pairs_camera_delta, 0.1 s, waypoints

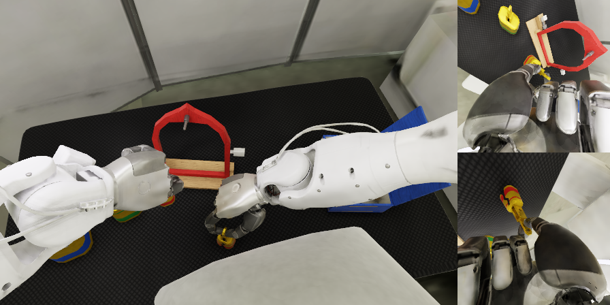R -11 186 656, -19 78 59, 91 37 -20, 3, tips -38 -90 193, -35 -98 192, -20 -77 99, -1 -80 93, 17 -86 82. L -138 53 556, -13 -9 99, 94 -33 9, 15, tips -42 85 194, -42 109 194, -21 76 101, -1 78 95, 16 83 83. Camera 780, 0 -47 -88

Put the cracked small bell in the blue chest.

R: position x=+78 y=-21 z=-15 rotation rx=+11.8 ry=+2.6 rz=-6.4 grip=-3 | L: position x=+0 y=+0 z=+0 rotation rx=-0.1 ry=+0.1 rz=+0.0 grip=-15 thumb thumb_x=+0 thumb_y=+0 thumb_z=+0 index index_x=+0 index_y=+0 index_z=+0
